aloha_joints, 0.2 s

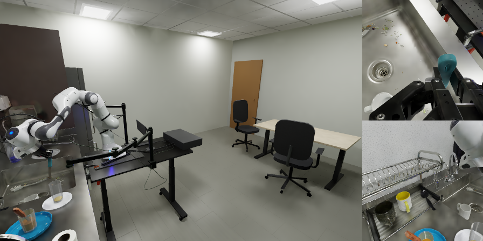R joints 40 22 -5 -100 -16 85 -24, 437 205 422, -31 -59 -75, -88 48 -2, 20. Camera 267 1637 984, -54 -80 -26, -83 56 0
[0.693, 0.391, -0.090, -1.752, -0.280, 1.482, -0.413, 0.22]

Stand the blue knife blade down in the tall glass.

[0.766, 0.522, -0.044, -1.385, -0.215, 1.183, -0.348, 0.00]
